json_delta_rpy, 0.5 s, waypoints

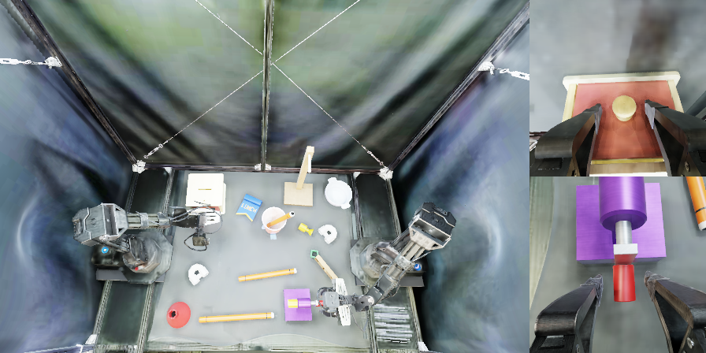R -163 -224 71, -3 64 -77, 100 5 0, 38. L 191 241 55, 43 1 -90, -4 100 0, 44. Camera -228 11 1225, 45 -1 -89, 2 -100 3

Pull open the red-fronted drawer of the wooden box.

{"right": {"position": {"x": 0.8, "y": 0.4, "z": -0.2}, "rotation": {"roll": 0.0, "pitch": 0.0, "yaw": -0.1}, "grip": 0.00}, "left": {"position": {"x": -0.5, "y": 1.2, "z": -1.8}, "rotation": {"roll": 0.2, "pitch": 0.1, "yaw": 0.0}, "grip": 0.00}}
